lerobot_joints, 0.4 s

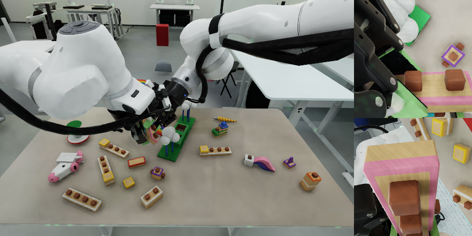R joints 15 21 19 -99 49 94 -21, 373 72 197, -64 56 -53, 31 -45 -84, 32. L joints -37 -25 -5 -147 -1 141 35, 359 96 181, 24 -20 -95, -94 -31 -17, 53. Camera -69 1 584, 79 -2 -61, -1 -100 2
{"right_j1.pos": 14.6, "right_j2.pos": 21.2, "right_j3.pos": 19.1, "right_j4.pos": -99.2, "right_j5.pos": 49.4, "right_j6.pos": 94.1, "right_j7.pos": -21.3, "right_grip.pos": 39, "left_j1.pos": -37.4, "left_j2.pos": -24.5, "left_j3.pos": -4.5, "left_j4.pos": -147.1, "left_j5.pos": -0.8, "left_j6.pos": 141.1, "left_j7.pos": 35.0, "left_grip.pos": 65}

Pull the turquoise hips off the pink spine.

{"right_j1.pos": 14.6, "right_j2.pos": 21.2, "right_j3.pos": 19.1, "right_j4.pos": -99.3, "right_j5.pos": 49.4, "right_j6.pos": 94.1, "right_j7.pos": -21.3, "right_grip.pos": 0, "left_j1.pos": -37.4, "left_j2.pos": -24.5, "left_j3.pos": -4.5, "left_j4.pos": -147.0, "left_j5.pos": -0.7, "left_j6.pos": 141.1, "left_j7.pos": 35.1, "left_grip.pos": 16}
